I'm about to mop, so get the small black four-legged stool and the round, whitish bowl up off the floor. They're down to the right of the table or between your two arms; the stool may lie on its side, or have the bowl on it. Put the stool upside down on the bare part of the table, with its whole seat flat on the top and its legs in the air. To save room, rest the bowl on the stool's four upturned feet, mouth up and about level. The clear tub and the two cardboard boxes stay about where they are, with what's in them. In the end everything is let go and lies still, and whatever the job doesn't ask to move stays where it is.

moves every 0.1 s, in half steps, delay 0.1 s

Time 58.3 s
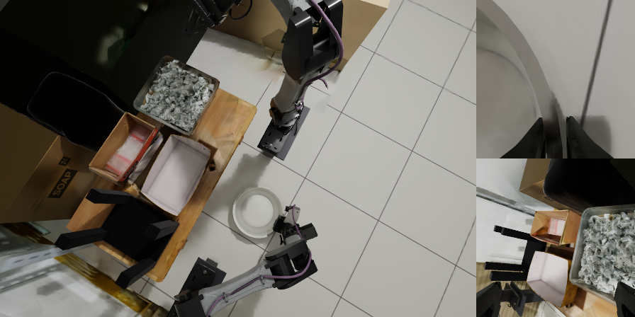C580 R472639353425549456510575566080 L551802235494590543592522468011

L501500497497500499491
L501502497499500498491
L502502496499500498491
L500480500500498500491
L501460504502498503491
L499414506
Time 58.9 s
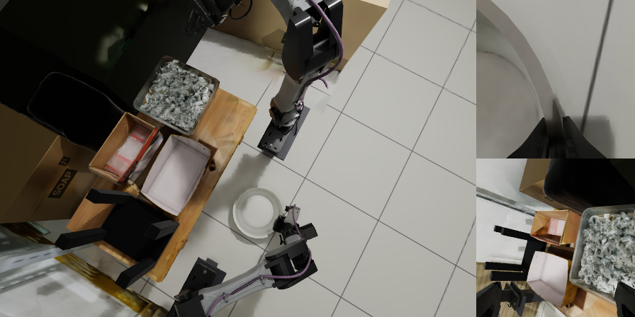C580 R472639353425549456510575566080 L550801235493590543592523467009

L507366507504500502491
L523318513
L546290522507504493492
L547280519509506492492
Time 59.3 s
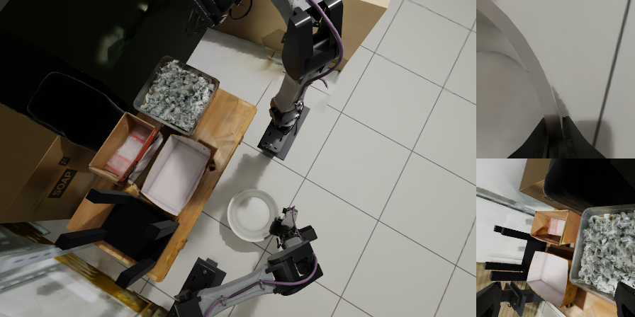C580 R472639353425549456510575566080 L545787233489590542591527467008

L526286509507508496492
L498296497506508501492
L478302489503510505492
L468304485503512508492
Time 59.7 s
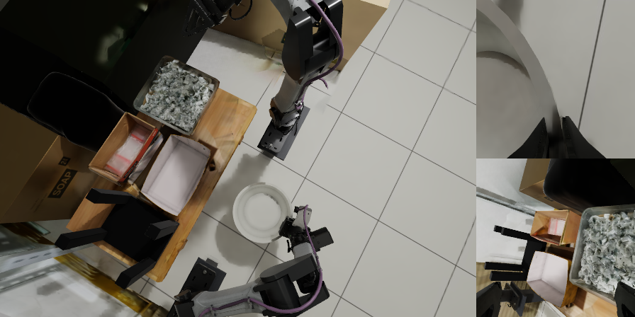C580 R472639353425549456510575566080 L551755235496589545592522466008

L464302486503512505492
L457302486503512505492
L448304484503514505492
L443308488500514507492
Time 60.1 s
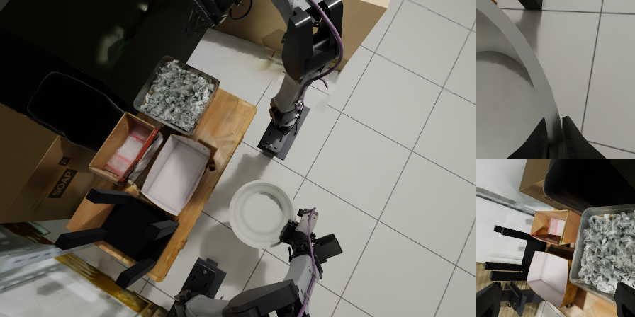C580 R472639353425549456510575566080 L547726234499589546590520462008

L439312493500514510492
L439314503498512511492
L443314512496512512492
L450308519498512511492
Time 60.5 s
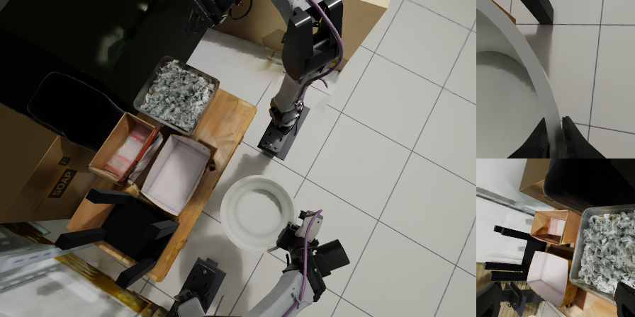C580 R472639353425549456510575566080 L541698235501588547588521458008

L449304520497512509492
L434308513498514511492
L419312509496514512492
L394322497498514511492
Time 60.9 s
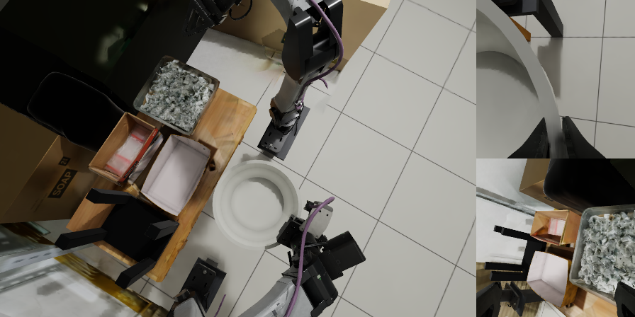C580 R472639353425549456510575566080 L537669241502588547587522456008

L380328487500516510492
L359346470503516508492
L345358457506516506492
L332390447508514504492
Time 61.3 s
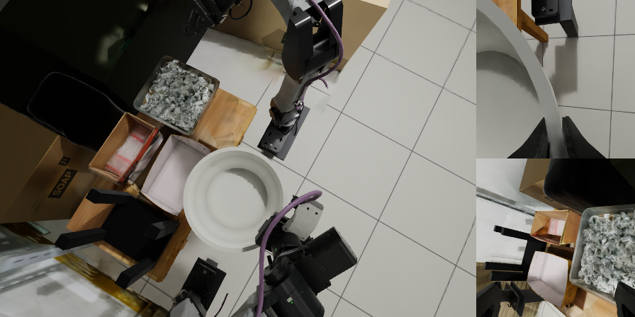C580 R472639353425549456510575566080 L521645243501588548584525453008

L325412445511510502492
L320442455508498502492
L318472466505488504492
L327494491498472504492
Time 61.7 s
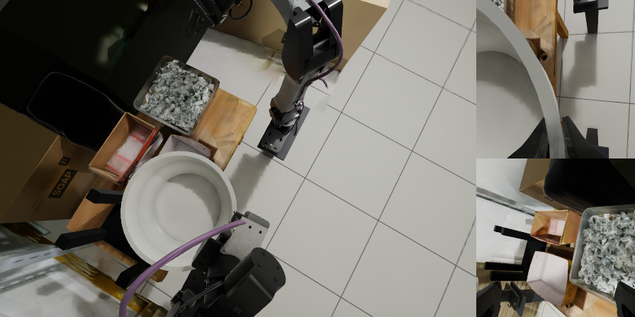C580 R472639353425549456510575566080 L491631237499585552587527458008

L340502509495462503492
L355510514494456499492
L361518512497454495492
L391530496500460493492
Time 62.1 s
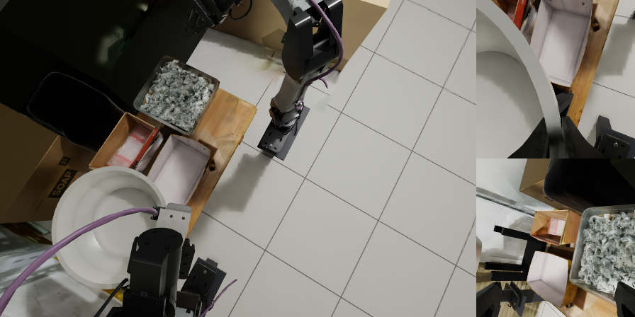C580 R472639353425549456510575566080 L461633237481588544595528485008

L416536487507466496492
L458530488512482497492
L480514492519492499492
L494492502523498502492
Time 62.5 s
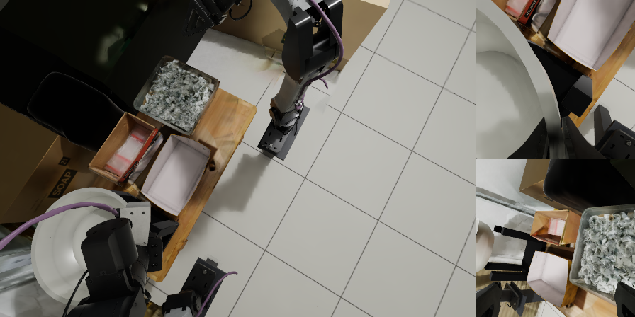C580 R472639353425549456510575566080 L446642233475592532597525504008

L500482510521502503492
L502480513518502502492
L502482513517502500492
L502482511516502502492
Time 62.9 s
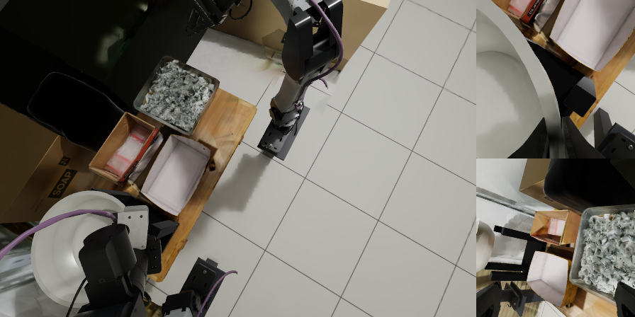C580 R472639353425549456510575566080 L446643232474591534597525506008

L502482511516502502492
L502482511516502502492
L502482511516502502492
L502482511516502502492
L502482511516502502492
L502482511516502502492
L501484509513502501492
L502490506510502500492
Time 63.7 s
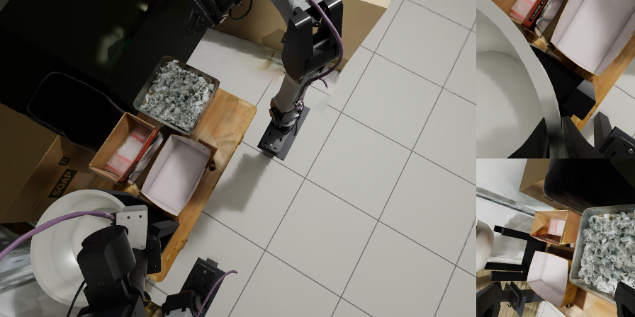C580 R472639353425549456510575566080 L446641233474589537597525507008

L502496503
hold
hold
hold
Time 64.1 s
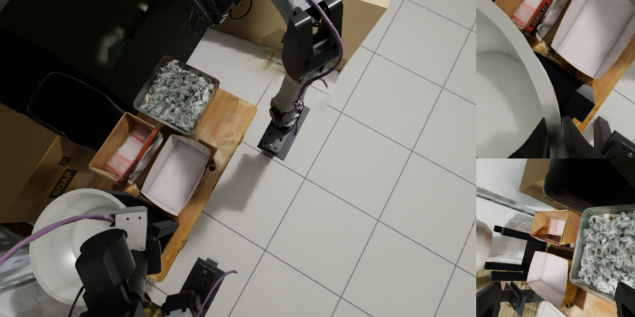C580 R472639353425549456510575566080 L446641234474588540597525507008

hold
L499508503501500504492
L502518506498500508492
L502532506495500511492
L501540509495498513492
L496538508496494512492
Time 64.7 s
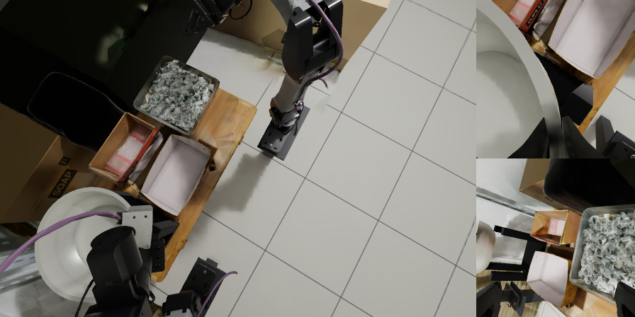C580 R472639353425549456510575566080 L447645234474589538596527504008

L493534504500492510492
L493528500502492506492
L498526497499494503492
L499518496498496501492
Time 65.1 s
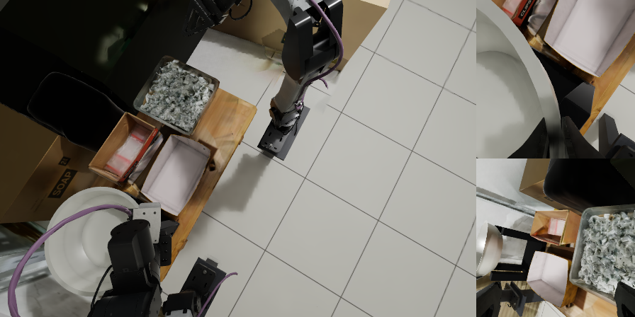C580 R472639353425549456510575566080 L447651234471589536595529504008

L507518496496498498492
L507516496495498496492
L508514494495498496492
L510512493494498494492
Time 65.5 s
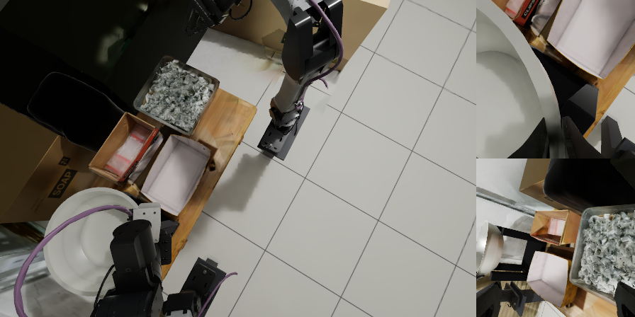C580 R472639353425549456510575566080 L447652234469588536595531505008

L510512493494498494492
L510512493494498494492
L510512493494498494492
L510512493494498494492
L510512493494500494492
L507512493494500494492
L507510493495500496492
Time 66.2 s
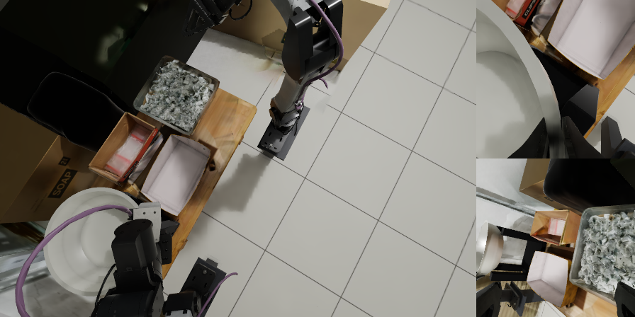C580 R472639353425549456510575566080 L447653235469588536595531506008

L507510493495500496492
L506510491495500496492
L506510491495500496492
L506510491495500496492
L506510491495500496492
L506510491494500494492
L506510491495500496492
L506510491495500496492
L506510491495500496492
L506510491495500496492
L506510491495500496492
L506510491495500496492
L506510491495500496492
L506510491495500496492
L506508494497500495540
L506508494497500495540
L504504495498500497531
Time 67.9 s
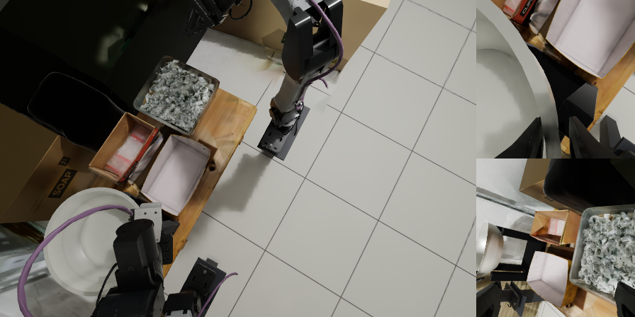C580 R472639353425549456510575566080 L448654234471589535595529505032

L496492505
L493490507
L491488508503500505500
L491488508503500505500
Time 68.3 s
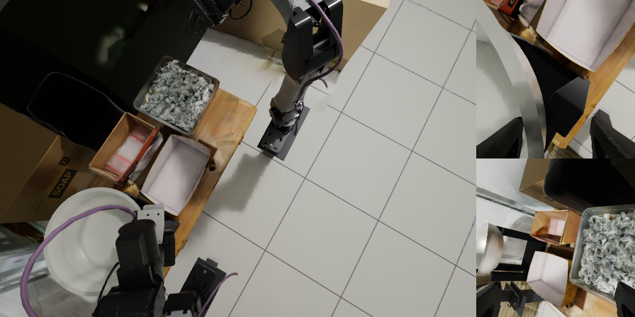C580 R472639353425549456510575566080 L449656233473591533596526505049

L491488508504500507500
L492470506506500508500
L494452502507500510500
L503418491508498512500
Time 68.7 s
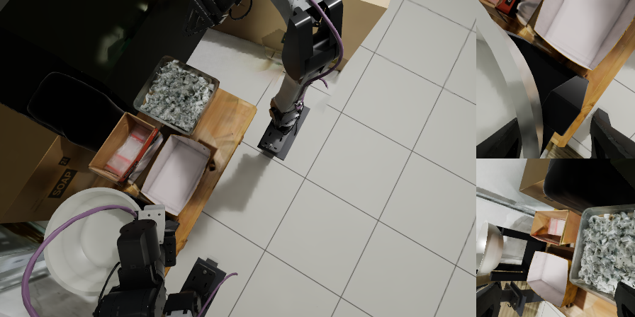C580 R472639353425549456510575566080 L450656232474591532596526504049

L508388483511498512500
L508388476508496512500
L504404466505494511500
L496436469500492510500
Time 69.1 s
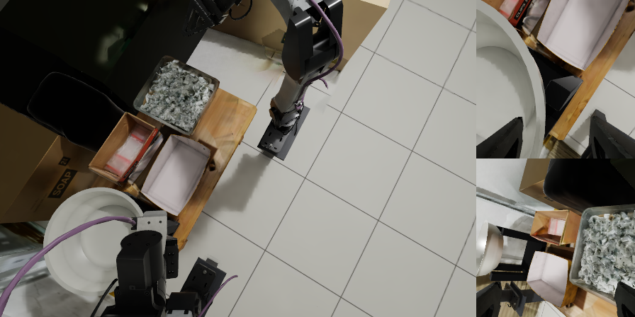C580 R472639353425549456510575566080 L454642230474589537596526503049

L490454475500492510500
L484468487501492512500
L483474497502494511500
L482476502505496511500
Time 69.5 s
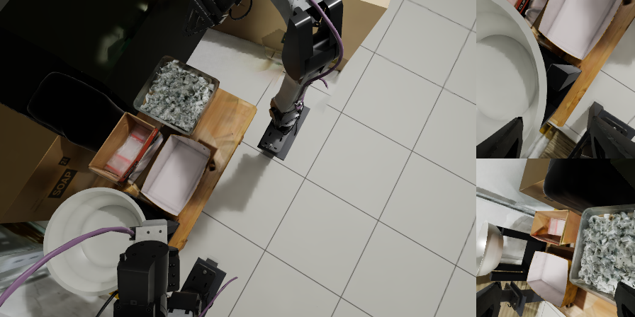C580 R472639353425549456510575566080 L456637226474590534596527504049

L483476507507498510500
L484474508510498510500
L482474510510498510500
L483474511511498509500
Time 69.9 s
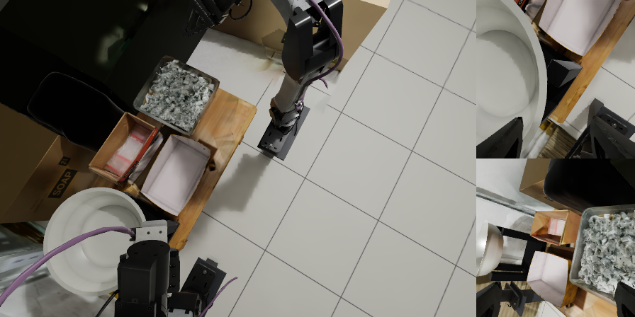C580 R472639353425549456510575566080 L456637225473591532596527505049

L483474511511498509500
L483474511511498509500
L483474511511498509500
L483474511511498509500
L483474511511498509500
L485476510508500509500
L490484510507500507500
L494492506503502505500
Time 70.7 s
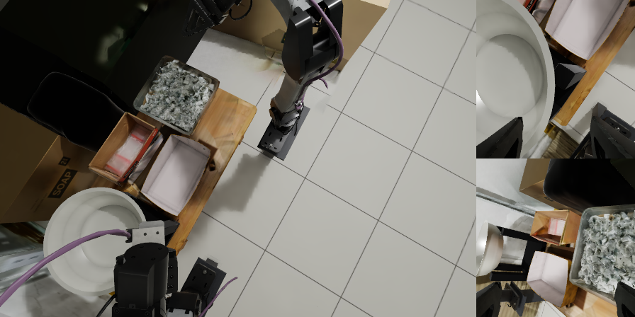C580 R472639353425549456510575566080 L455635226470589534595529506049

L496496505
L499496506
L499496506
L499496506
L498498504
L499498506
L499498506
L499496506
L499498506
L499498506
L499498506
L499498506
L498498504
L498498504
L498498504
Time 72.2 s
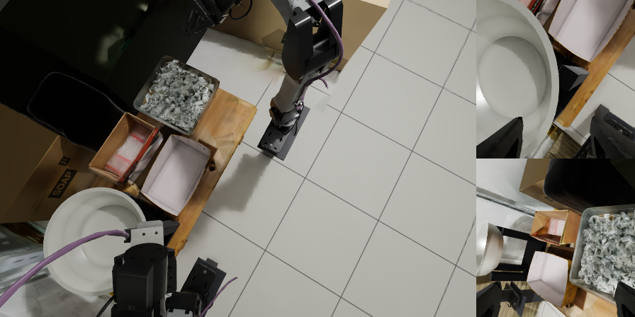C580 R472639353425549456510575566080 L454634226469588535595530507049

L499498503
hold
hold
hold
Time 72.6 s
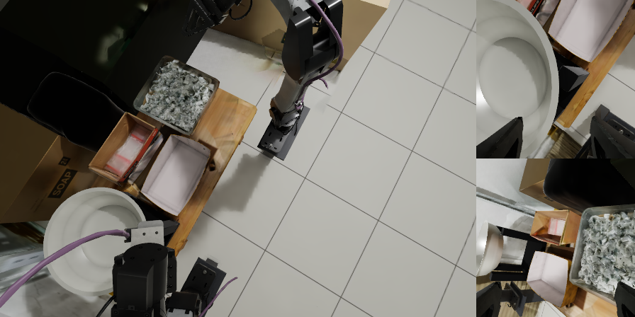C580 R472639353425549456510575566080 L454634226469588535595531506049

hold
hold
hold
hold
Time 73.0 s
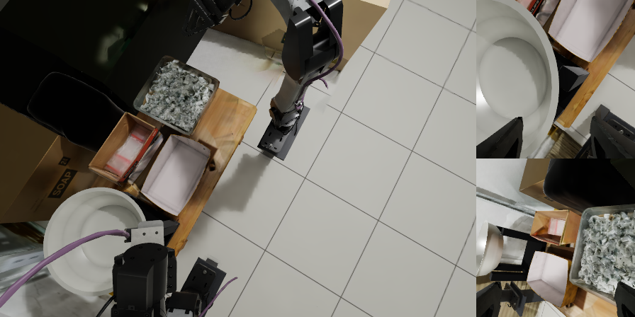C580 R472639353425549456510575566080 L454634226469588535595531506049

done
